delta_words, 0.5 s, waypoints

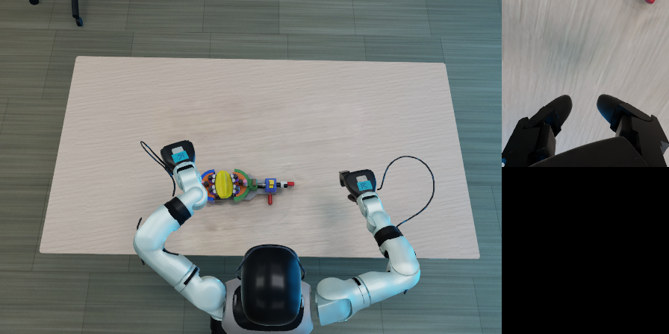R 318 1056 253, -3 100 2, -41 -3 91, 28, tips -11 64 126, -11 99 124, -47 42 56. L -171 943 300, -1 100 1, -16 -1 99, 21, tips 10 66 126, 11 95 129, 46 40 54. Camera 1200, 1 95 30, 100 -1 0

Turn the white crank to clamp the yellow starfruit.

R right 9 up 5 near 2 tipright 1 open 6t500501500i500499500m500500500 L right 0 close 3i500501500
